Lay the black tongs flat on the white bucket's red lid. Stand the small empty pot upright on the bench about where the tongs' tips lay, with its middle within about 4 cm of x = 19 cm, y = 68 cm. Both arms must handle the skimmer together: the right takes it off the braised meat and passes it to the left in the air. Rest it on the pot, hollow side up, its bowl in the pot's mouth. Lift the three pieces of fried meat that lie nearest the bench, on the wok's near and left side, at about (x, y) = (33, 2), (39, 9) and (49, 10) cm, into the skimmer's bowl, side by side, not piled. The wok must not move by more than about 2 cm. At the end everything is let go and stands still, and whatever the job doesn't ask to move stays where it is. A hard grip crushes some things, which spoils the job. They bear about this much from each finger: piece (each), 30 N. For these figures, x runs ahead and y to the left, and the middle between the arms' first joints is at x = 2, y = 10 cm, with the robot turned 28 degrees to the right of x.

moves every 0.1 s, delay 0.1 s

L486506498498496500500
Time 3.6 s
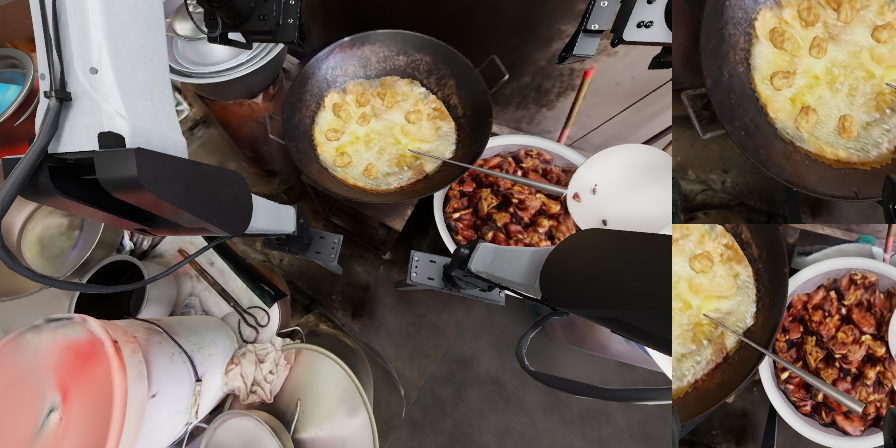C571 R579566326515586548596499473098 L464559351518588544596494473098

L472512496497493499500
L468515494496492499500
L469513493497494498500
L470512492498495498500
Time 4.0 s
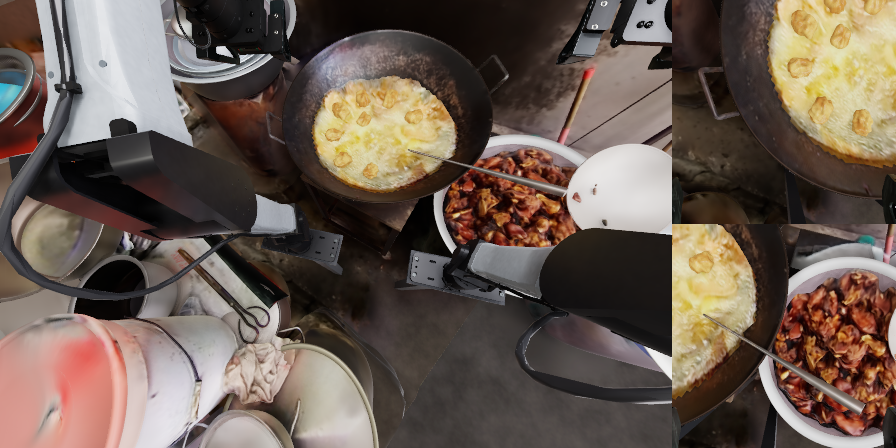C571 R579566326515586548596499473098 L453564350512591540599493486098

L467513492498494498500
L480507495
L479507496500498498500
L475510496499497498500
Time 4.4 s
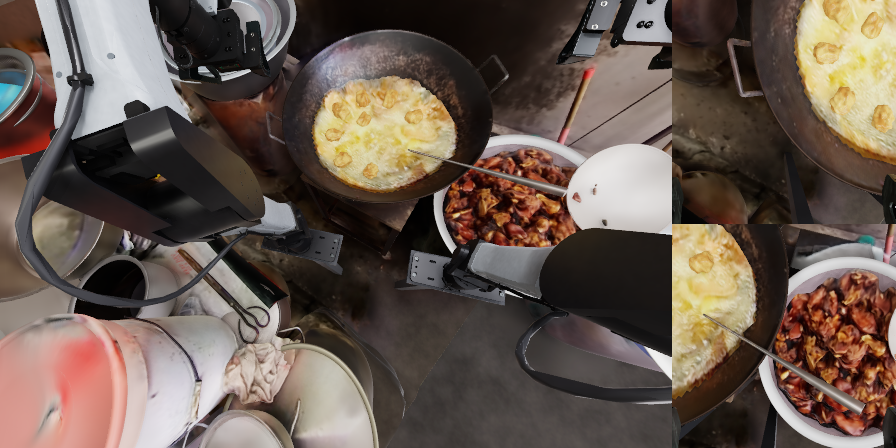C571 R579566326515586548596499473098 L443568348509592538600492495098

L467515495497494497500
L478512498498497498500
L478513497498497498500
L475515495499496498500
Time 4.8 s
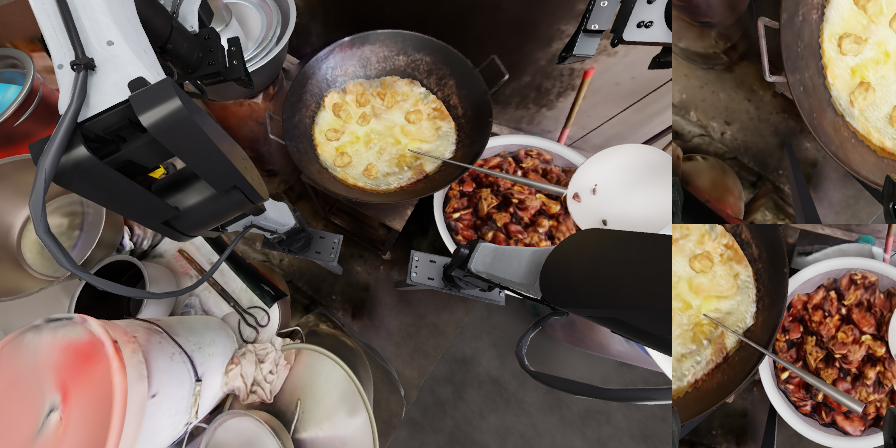C571 R579566326515586548596499473098 L433573345507594534599491505098

L467518492498493498500
L478514495498496498500
L480514494498496498494
L476517491498494498494
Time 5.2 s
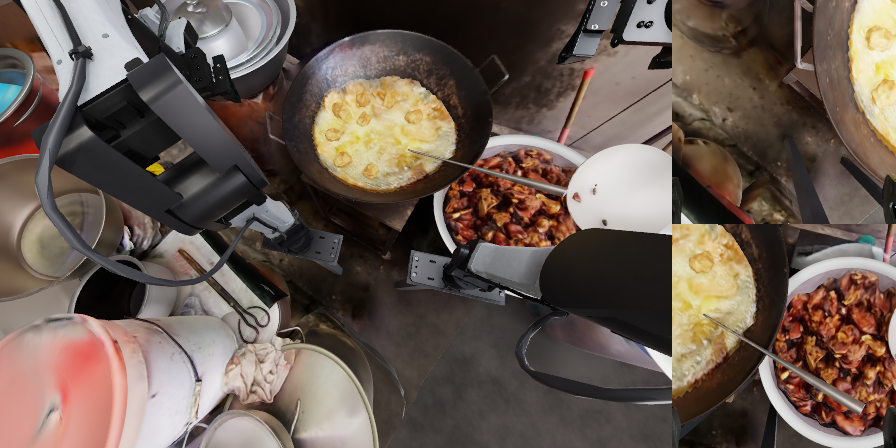C571 R579566326515586548596499473098 L424578342506595530598490515096

L470522486497492498500
L479516491498495498500
L480516489497495499494
L477518485497493499494
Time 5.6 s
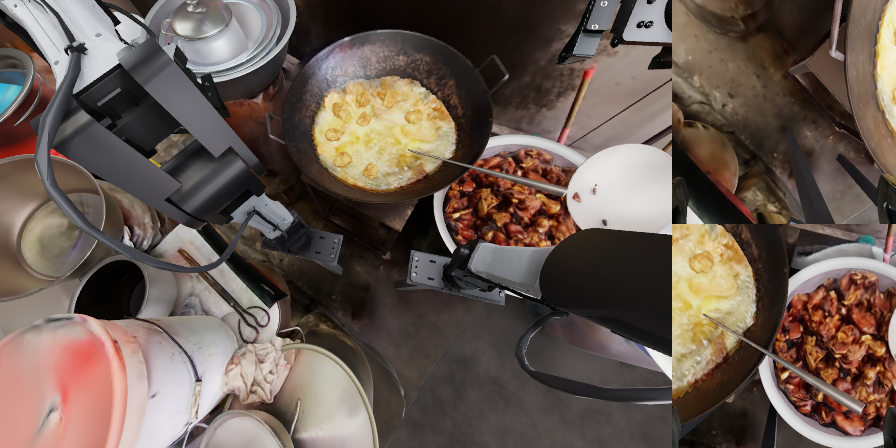C571 R579566326515586548596499473098 L416584338505596527596488525090

L471524480495491499500
L479518485496494499500
L481518484496494500492
L479520481496493500492
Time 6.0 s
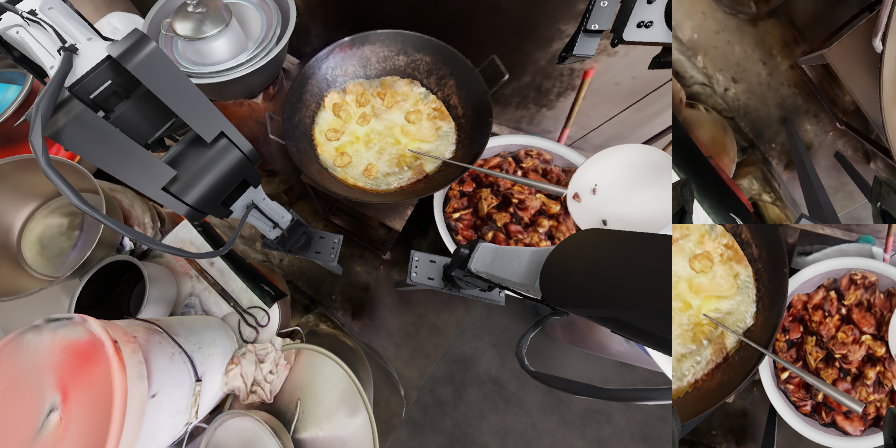C571 R579566326515586548596499473098 L408590333504597523593488535083

L475525475495490500500
L482519482496494500500
L483519481496494499492
L481520478496493500492
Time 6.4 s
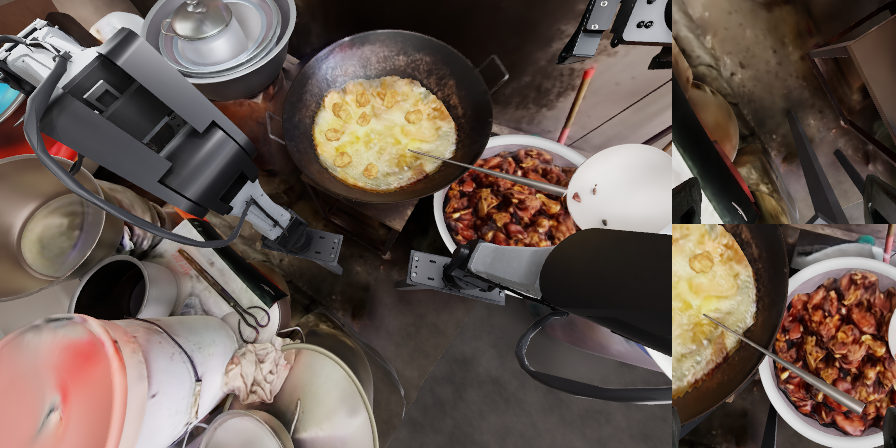C571 R579566326515586548596499473098 L402597326502598519588489545076

L477526472494490499500
L485519480495493499500
L485519479495494499491
L483521476495492500491
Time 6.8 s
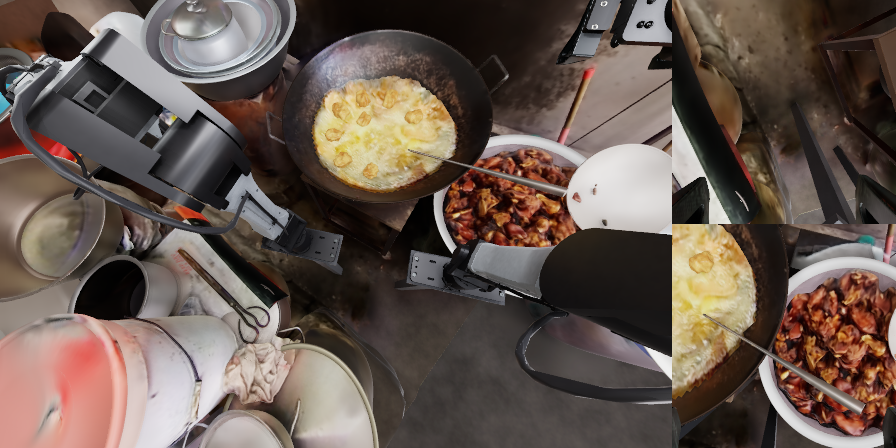C571 R579566326515586548596499473098 L396604319502599514583490555067

L479526470494490499500
L486520478495493499500
L487520478496494499492
L485522475496493499492
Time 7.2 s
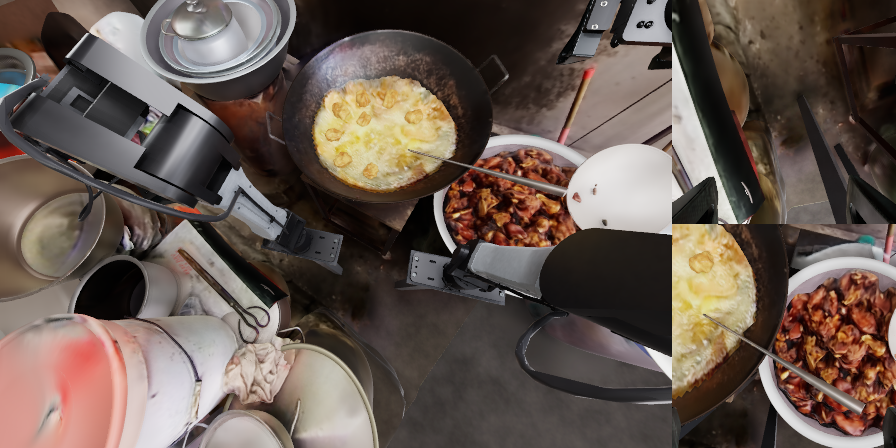C571 R579566326515586548596499473098 L391610312501600510577493564059

L483527469495491499500
L489520478496494499500
L491520477496495499494
L488522475496495499494
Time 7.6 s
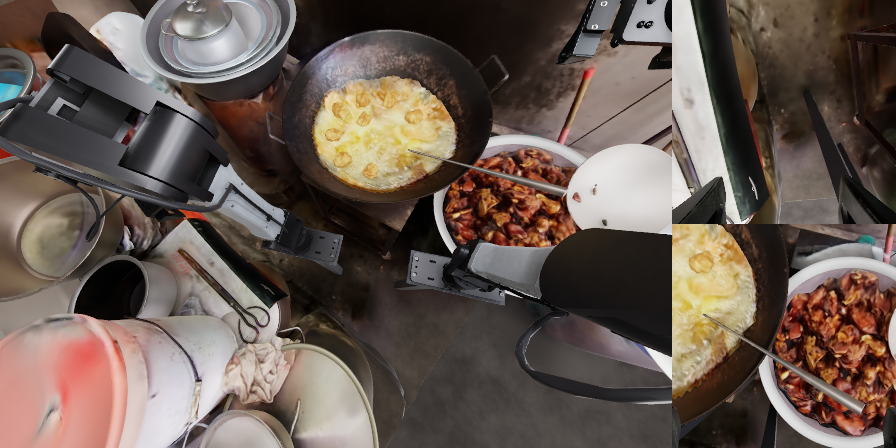C571 R579566326515586548596499473098 L386617304501600506570495571053

L487528468495493498500
L492521476496496498500
L494521476497497499495
L493524473497497500500
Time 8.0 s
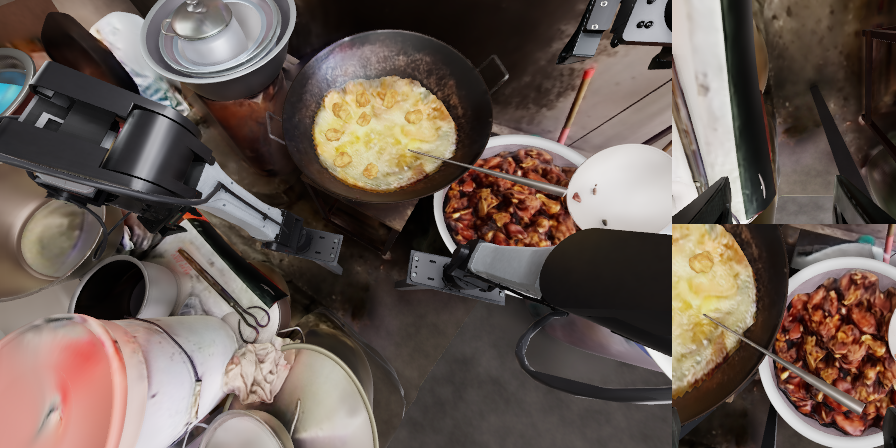C571 R579566326515586548596499473098 L382625296502600502564497577048

L494530467497497498500
L498522476498499498500
L499521476498500498500
L498523474
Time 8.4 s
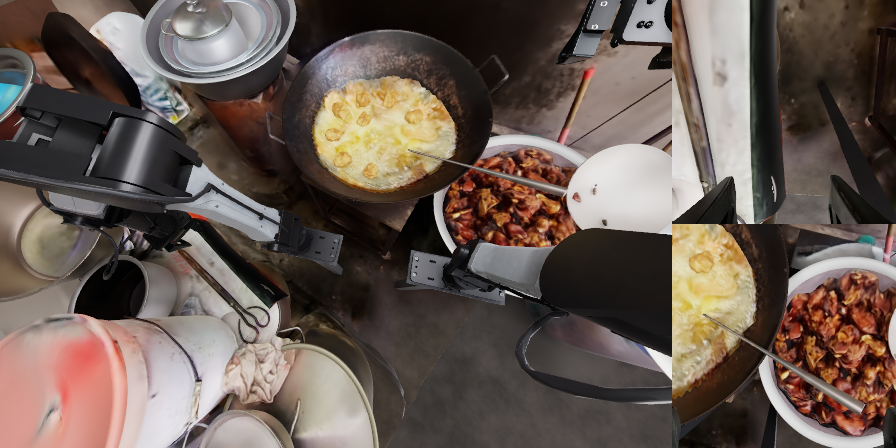C571 R579566326515586548596499473098 L380632287502600500560499580046

L499530468499500499500
L502523477
L503522477
L502524474
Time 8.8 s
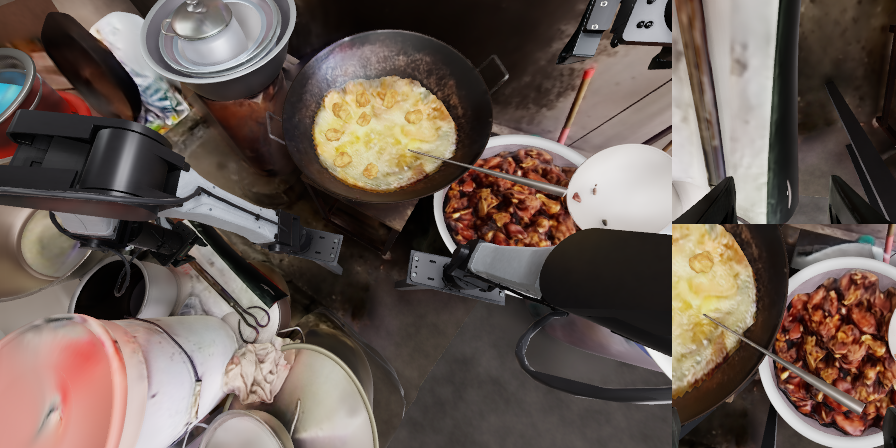C571 R579566326515586548596499473098 L379640278502600499559500581046

L504528470
L506522478500503497500
L504518483500504498500
L501516484500503500500
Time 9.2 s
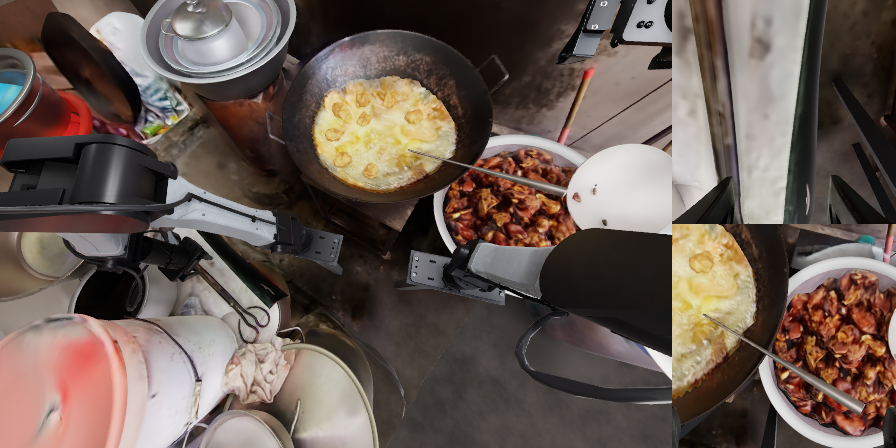C571 R579566326515586548596499473098 L380647270503600498559499581046

L502517484
L504515486
L504512489501503499500
L503510491
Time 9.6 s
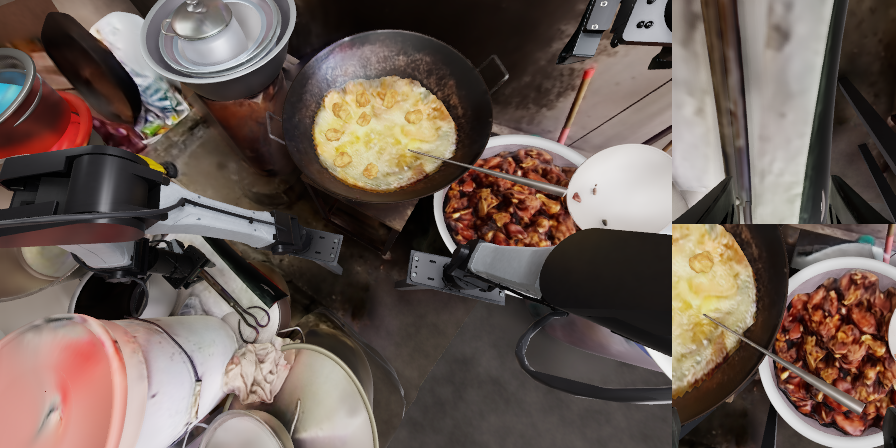C571 R579566326515586548596499473098 L380651266503600498559500581046

L502510492
L502510493
L502509493
L502509493
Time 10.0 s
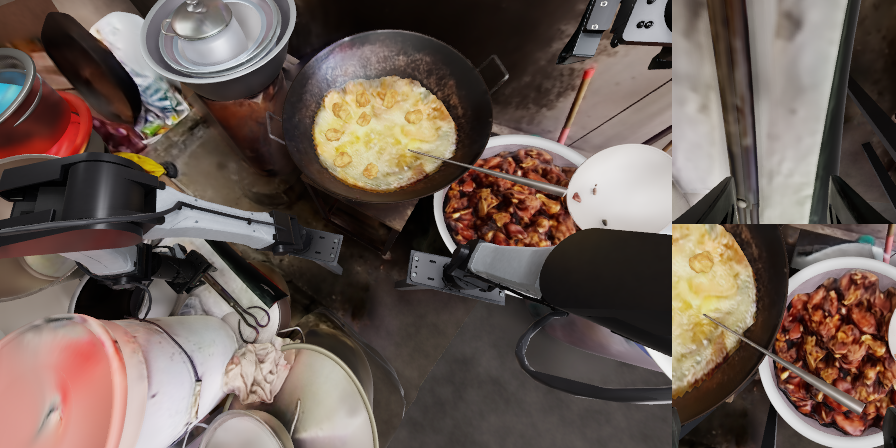C571 R579566326515586548596499473098 L381654263503600498559500581046

L501507496
L501505498
L501504500
L501503499
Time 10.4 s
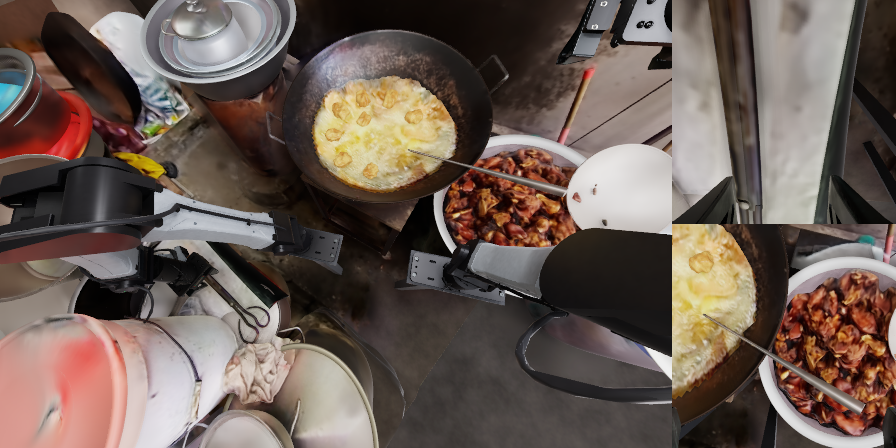C571 R579566326515586548596499473098 L381654262503600498560500580046

L501503499
L501503500
L501502501
L500501502
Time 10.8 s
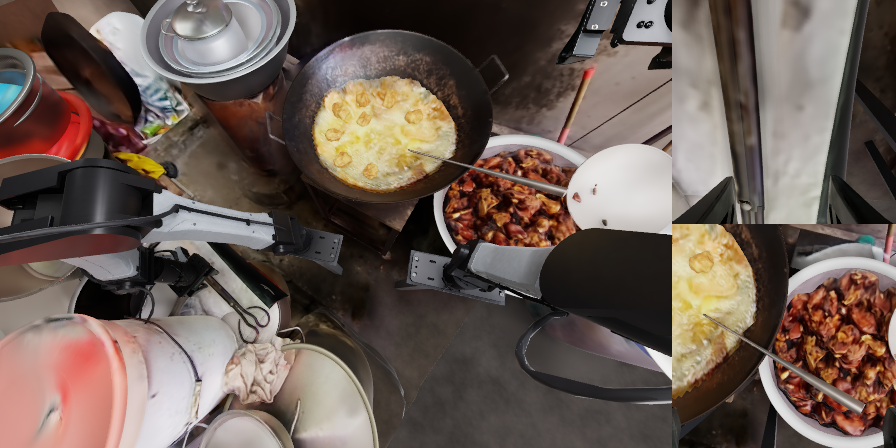C571 R579566326515586548596499473098 L381655262504600498560499580046

hold
hold
hold
hold
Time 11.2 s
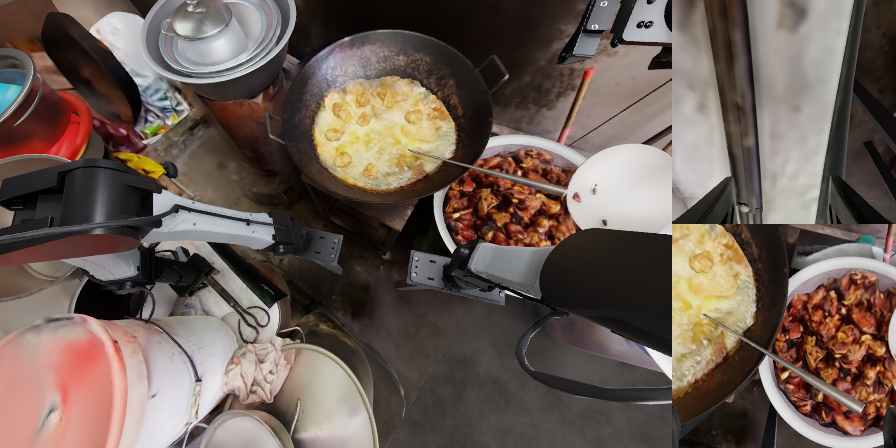C571 R579566326515586548596499473098 L381655262504600499561499580046

hold
hold
L498502499
L497505497
L496506497
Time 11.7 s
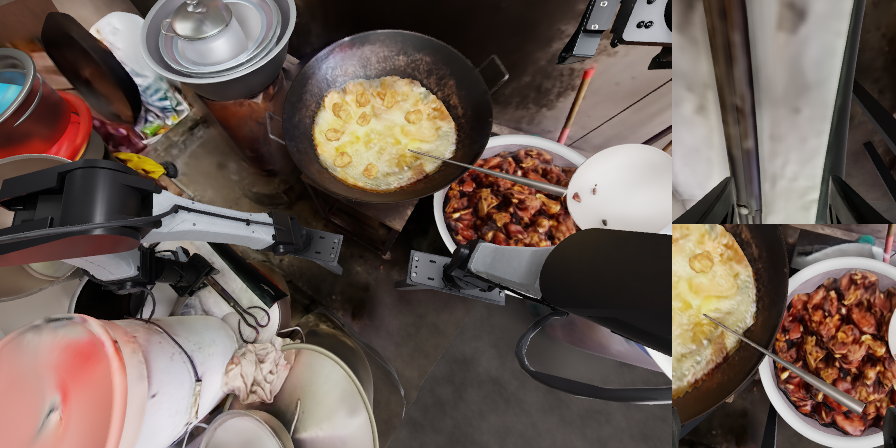C571 R579566326515586548596499473098 L381656262504600499560498580046

L495504496
L492503496
L490503495
L488503494
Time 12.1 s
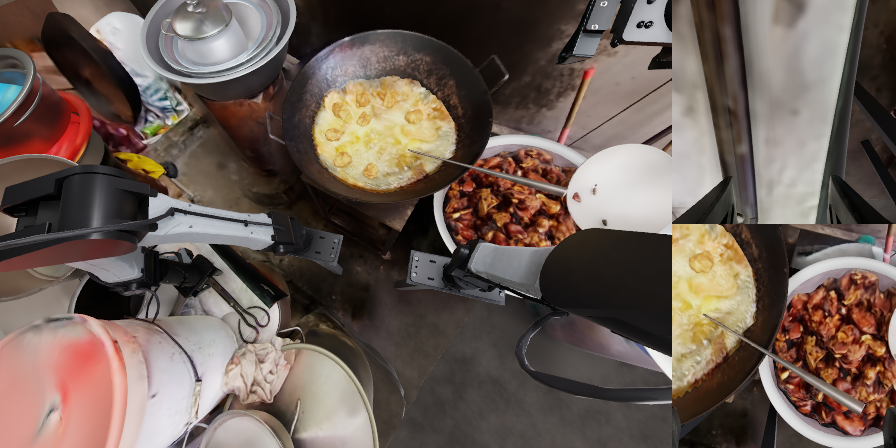C571 R579566326515586548596499473098 L382659262506600500560497580046

L486501494
L485501494
L485501494
L485502493
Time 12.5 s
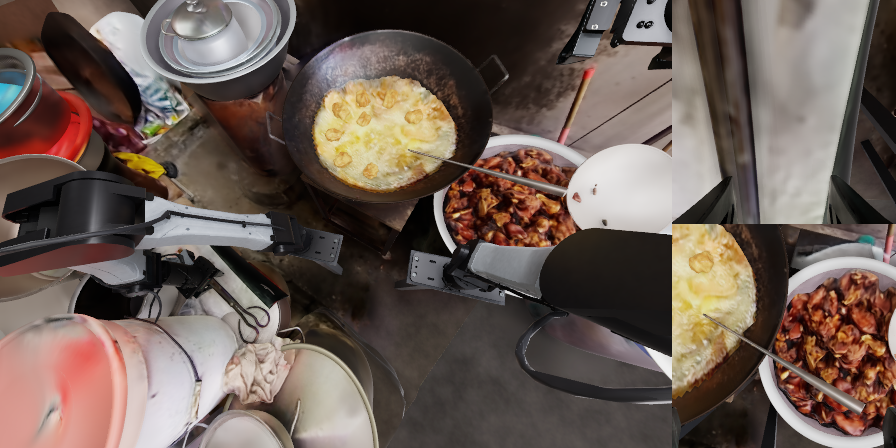C571 R579566326515586548596499473098 L381661261506600500560497580046

L485501494
L485501494
L485501494
L485502493
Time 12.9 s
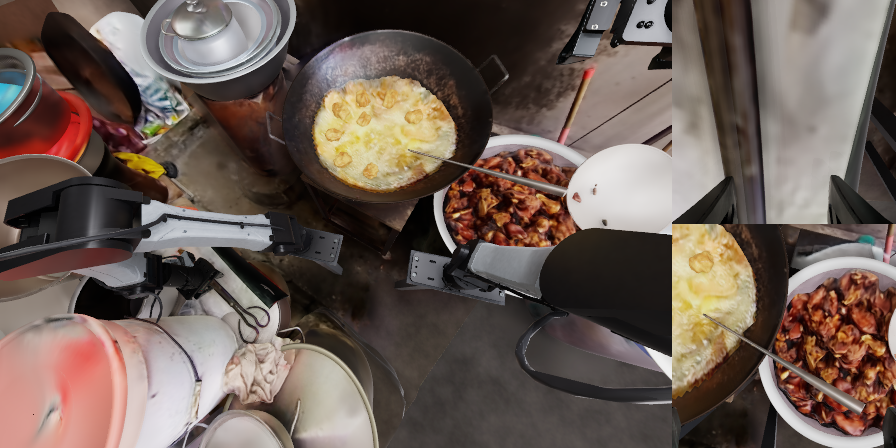C571 R579566326515586548596499473098 L380664260506600500560497580046

L486501493
L486501494
L485502494
L485503494
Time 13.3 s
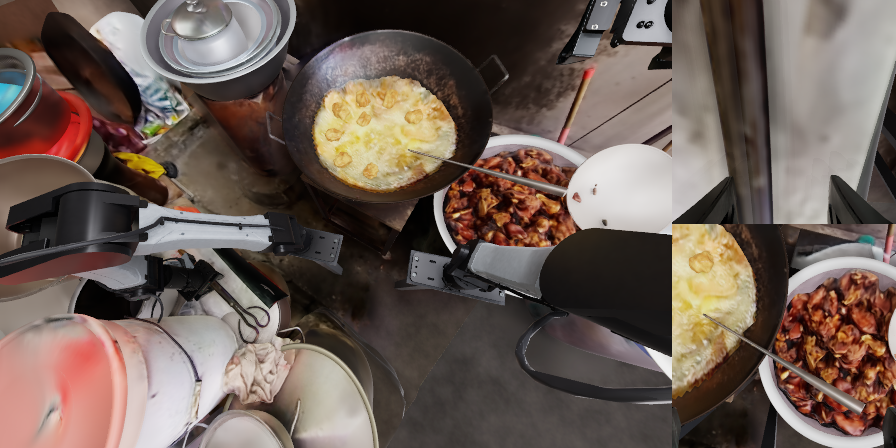C571 R579566326515586548596499473098 L379666259506600500560497580046

L486502494
L487502494
L487502494
L487503495
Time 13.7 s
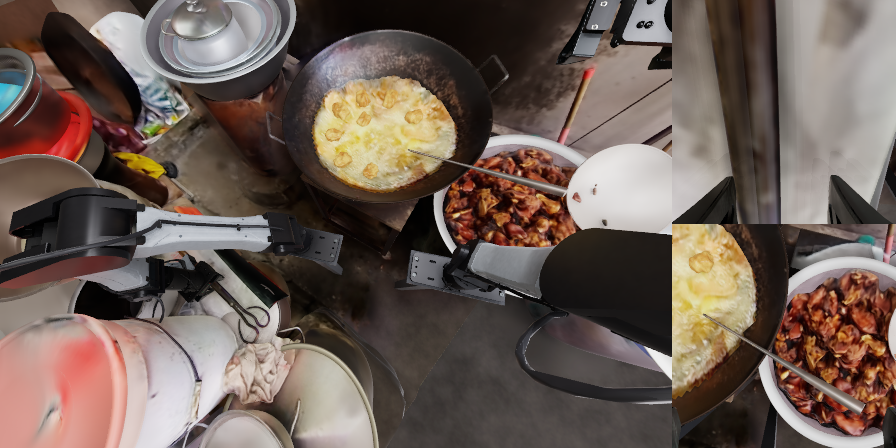C571 R579566326515586548596499473098 L377668258506600500560497580046

L488504495
L488504496
L489503496
L490504496
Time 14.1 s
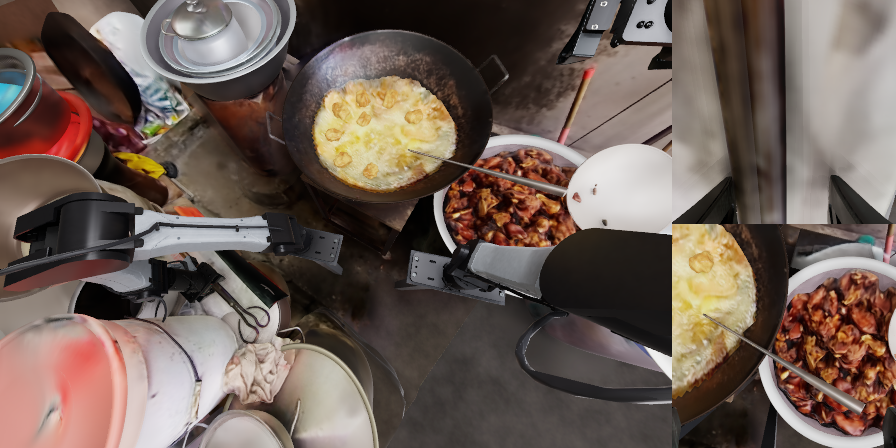C571 R579566326515586548596499473098 L377670258506600500560497580046

L490505497
L490505497
L500500500500500500500
hold
L500499500
L500498500
hold
L500498500500500500460
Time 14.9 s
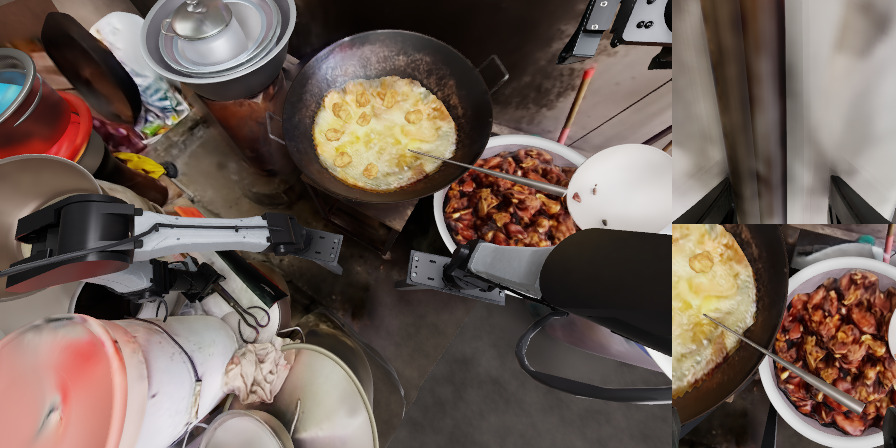C571 R579566326515586548596499473098 L377671258505600500560497580046

L500498500500500500460
L501499502500500500476
L501499501500500500475
L502499502500500499475
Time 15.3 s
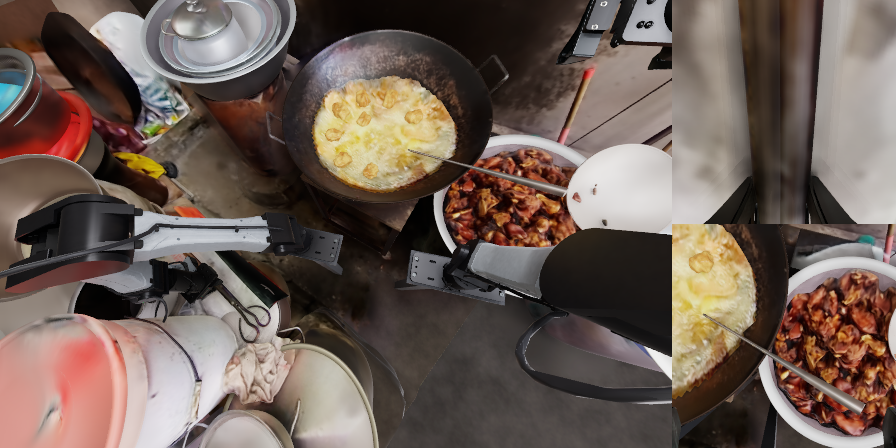C571 R579566326515586548596499473098 L376671257504600500560498580026

L502499502
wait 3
L502485505
L504471510
L503450516
L492433518497500506490
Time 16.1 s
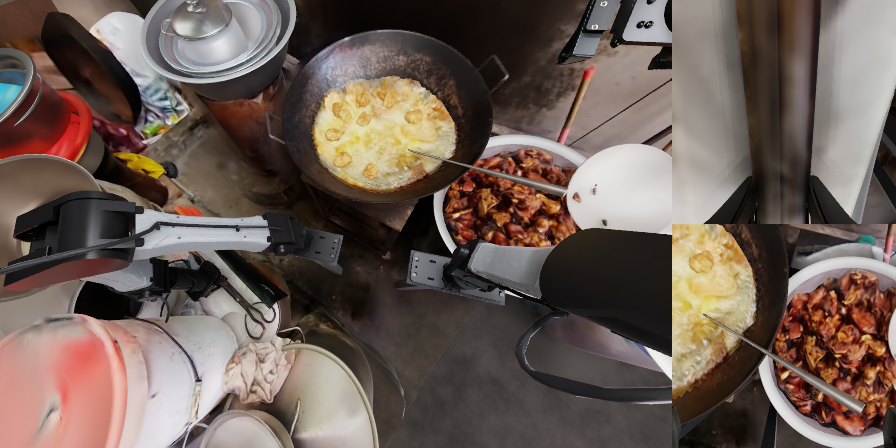C571 R579566326515586548596499473098 L384667261514599503559489580026

L482421516496500510490
L482419514496499511490
L484419508496498510490
L479418503496498510490
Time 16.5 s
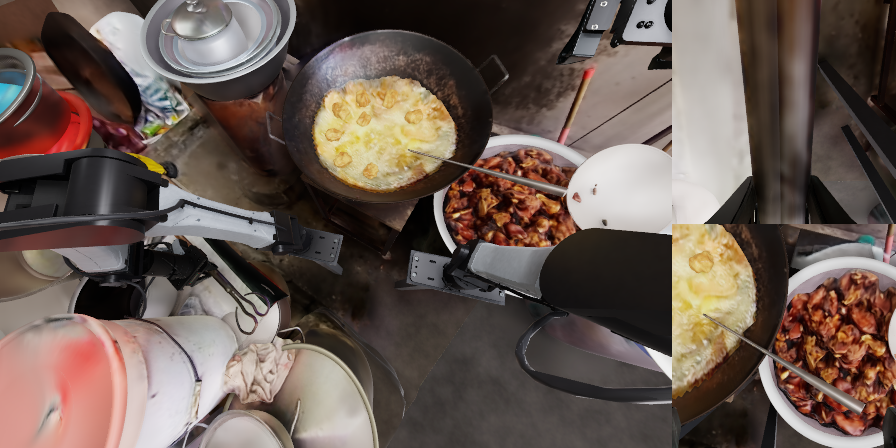C571 R579566326515586548596499473098 L387644268515599503559489580026

L471414498495498513490
L469436495494499514490
L472436495494499514490
L479429495494498512490
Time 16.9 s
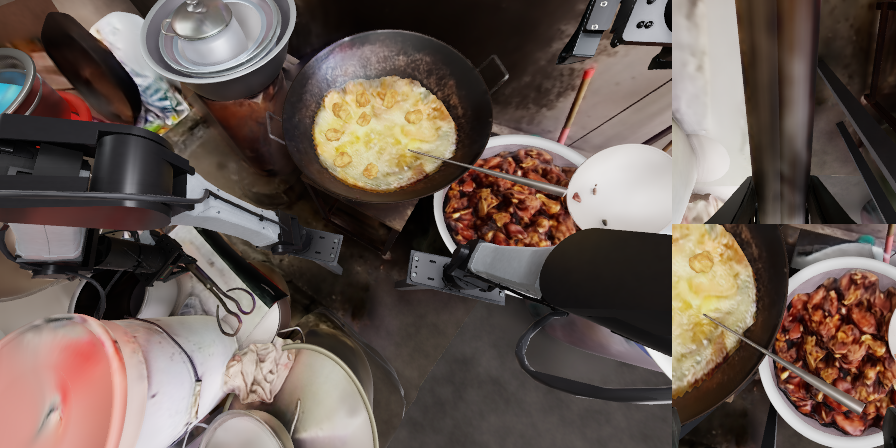C571 R579566326515586548596499473098 L384625269512599502558491581026

L480415495493498514490
L474431494493498517490
L476430494492498519490
L483427495491497516490
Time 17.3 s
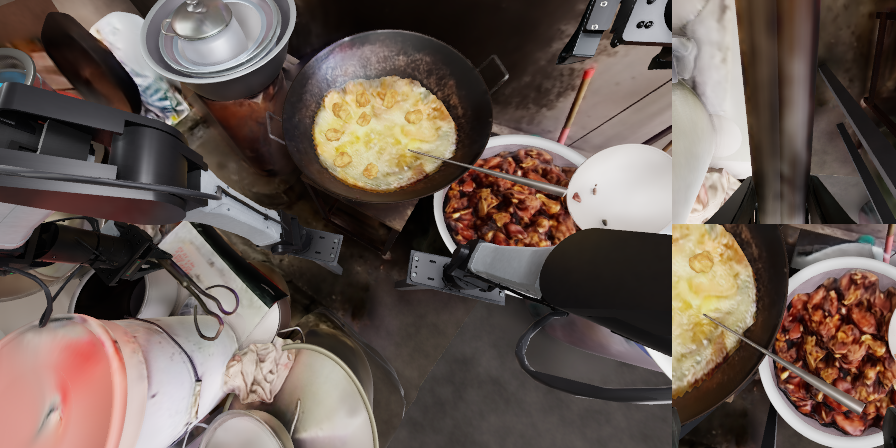C571 R579566326515586548596499473098 L383607269506600501556496583026

L485414495490496519490
L481429494491497521490
L484428494491496522490
L490426487490495519490
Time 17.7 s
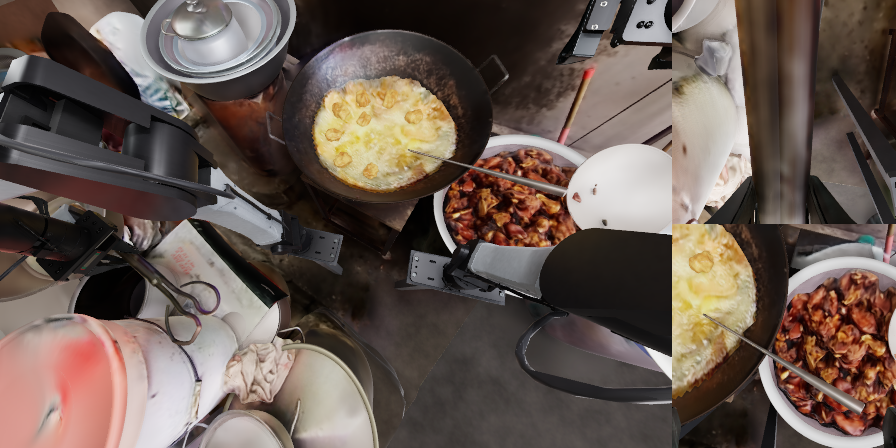C571 R579566326515586548596499473098 L382589269497600497553504585026

L489416479488494520490
L488430465488493519490
L490452455488493515490
L494471447489493509490
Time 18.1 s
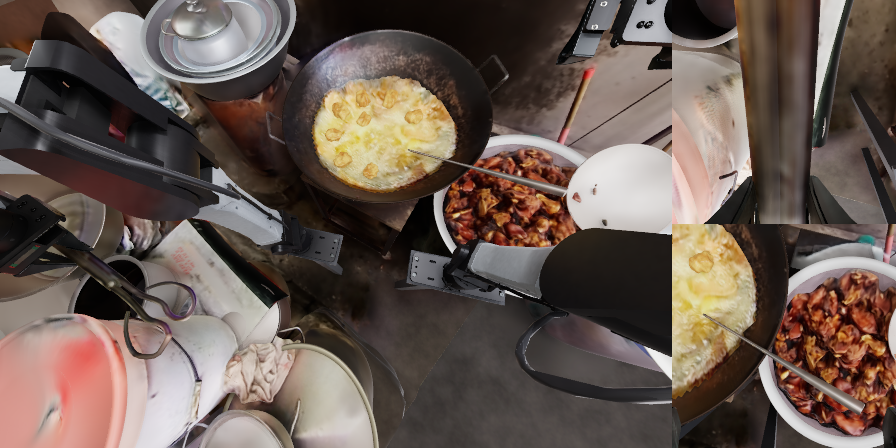C571 R579566326515586548596499473098 L381571263484598490545516588026

L494478459490497505490
L493481459490499504490
L494483456490499504490
L495483449490497505490
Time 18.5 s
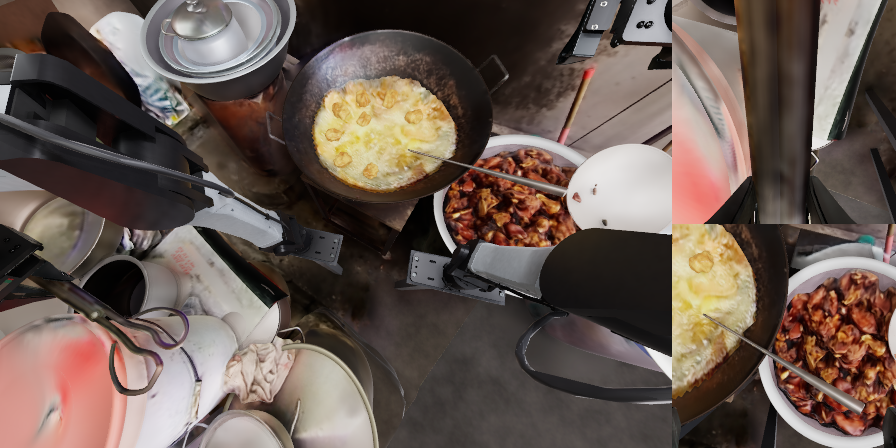C571 R579566326515586548596499473098 L381570251486598486541519589026

L494483457490498505490
L493482457490499505490
L491482453489499505490
L492482447489498505490
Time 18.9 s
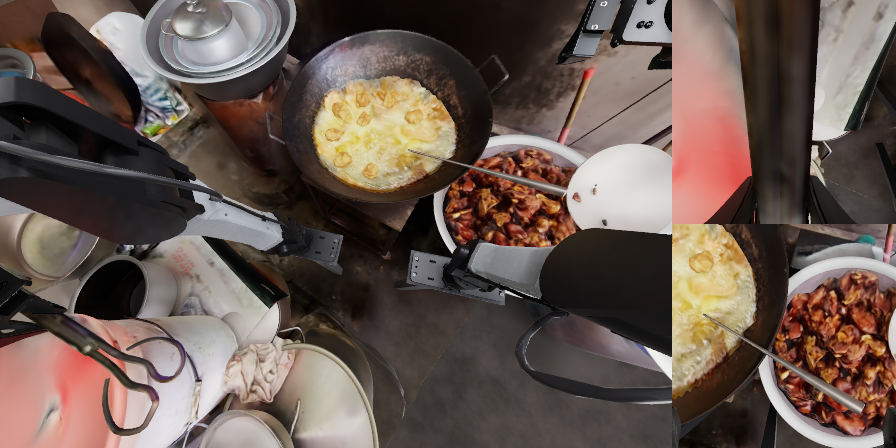C571 R579566326515586548596499473098 L381571239488598483537520591026

L493483456489499505490
L494483455489499504490
L494483453489499504490
L495485448489498503490
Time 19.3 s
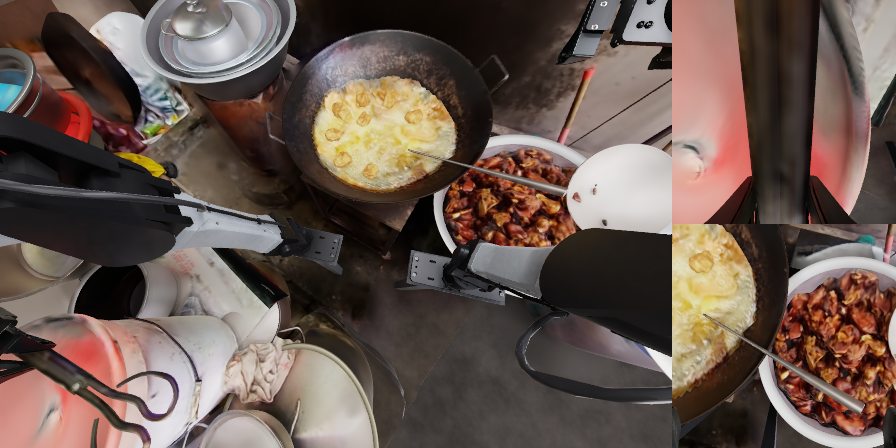C571 R579566326515587548596499473098 L380571227489597480534523591026

L498486459490499502490
L498491467492500501490
L498493473494501500490
L498494474495501500490
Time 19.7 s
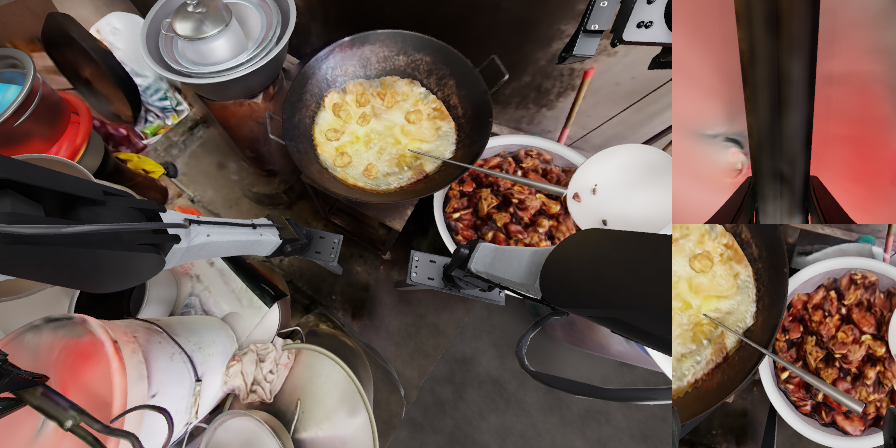C571 R579566326515587548596499473098 L380574218492598479533522592026

L498495475495501500490
L498492478494501501490
L498491483494501502490
L498490487494501502490
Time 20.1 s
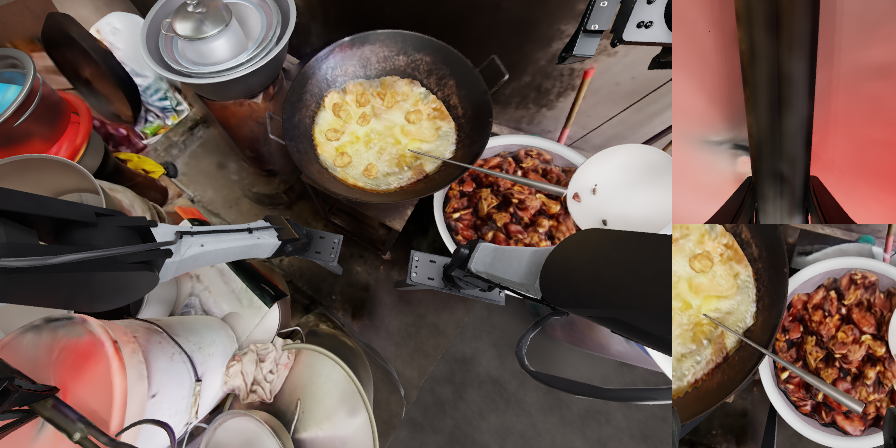C571 R579566326515587548596499473098 L380578214496598482534519592026

L498491488495501502490
L498494488495500502490
L498495488495500501490
L499495488495500501490
